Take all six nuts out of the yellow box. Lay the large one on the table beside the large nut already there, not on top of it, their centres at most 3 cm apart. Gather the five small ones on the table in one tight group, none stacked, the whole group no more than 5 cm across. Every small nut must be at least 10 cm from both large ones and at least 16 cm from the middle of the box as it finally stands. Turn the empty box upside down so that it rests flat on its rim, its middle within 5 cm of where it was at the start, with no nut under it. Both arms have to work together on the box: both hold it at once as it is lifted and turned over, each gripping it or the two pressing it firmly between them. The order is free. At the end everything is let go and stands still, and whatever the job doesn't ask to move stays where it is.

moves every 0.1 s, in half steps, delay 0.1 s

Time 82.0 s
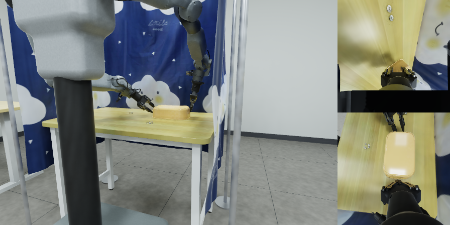C511 R534560555478598504523502597000e524429482 L479560576572565523535436569041e359501498

R472506511 L517500494e499492513
R472488511 L516482492e491490516
R473474508 L515466488
R476470509 L517456489
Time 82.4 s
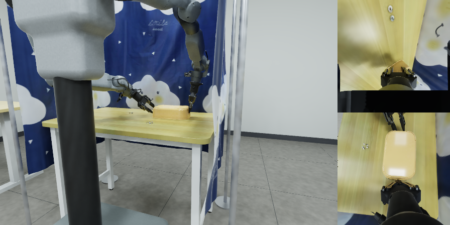C511 R533561556480598503523502597000e523429483 L478560577571566525534437570041e359501499

R480470510 L521454488500504496500
R478472509 L522456490500504496500
R480472510 L521458488500504496500e492492514
R478482510 L519468488500504496500e492492512
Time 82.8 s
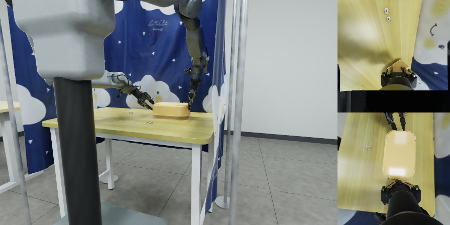C511 R533556556480598503523502597000e524425482 L478555577570567525535438570041e357500500

R478492509 L519478488502504495500
R479498506 L521486488500504496500
R479498506 L521486488500504496500
R479498506 L518486487
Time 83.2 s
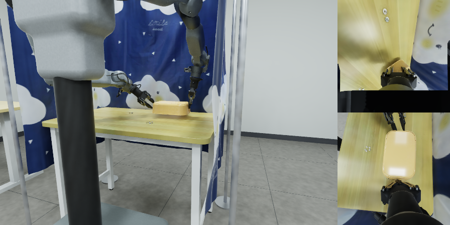C511 R533555556480598503523502597000e524425482 L478553577571566525534437570041e356499501

R479498506 L518486487
R479498506 L521484488
R479498506 L521484488
R479498506 L518486487
R479498506 L518486487
R479498506 L520486486
R479498506 L521484488
R479498506 L519484488
R479510506 L518498487
R479520506 L518508487
R479522506 L517514487
R478516509 L515510490
R478512510 L517506489
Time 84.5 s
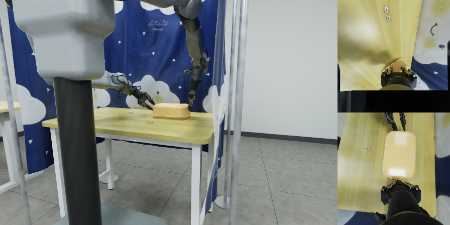C511 R533559555480598503523502597000e523427482 L479557577571566525534437569041e356499501

R479510512 L517504489
R481510512 L517502489e498494511
R478510510 L515502490e496492512
R476508511 L514502491
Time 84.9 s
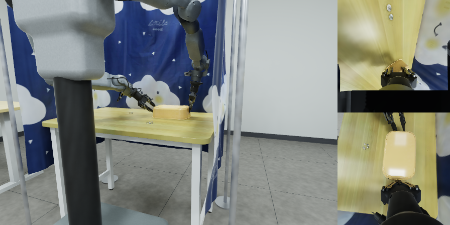C511 R533561555480598503523502597000e523429483 L479559577571565525534437570041e356499502

R476506511 L514502491
R476504509 L513500489
R476502509 L513496489
R476502509 L513494489
